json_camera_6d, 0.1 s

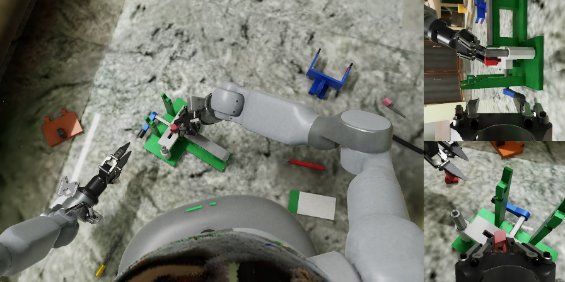R -122 -39 1216, -57 22 79, -5 -97 23, 18. L -257 27 1163, 53 -72 44, -13 44 89, 61. Camera 1261, 0 -24 -97
{"right": {"position": [-0.122, -0.039, 1.216], "rotation": [-0.817, -0.095, -0.568, -0.049, -0.971, 0.233], "gripper": 0.018}, "left": {"position": [-0.257, 0.027, 1.163], "rotation": [0.836, 0.530, -0.141, -0.131, 0.442, 0.887], "gripper": 0.061}}

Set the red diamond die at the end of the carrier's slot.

{"right": {"position": [-0.135, -0.020, 1.211], "rotation": [-0.809, -0.095, -0.581, -0.066, -0.966, 0.250], "gripper": 0.000}, "left": {"position": [-0.257, 0.026, 1.163], "rotation": [0.836, 0.530, -0.141, -0.131, 0.442, 0.887], "gripper": 0.061}}
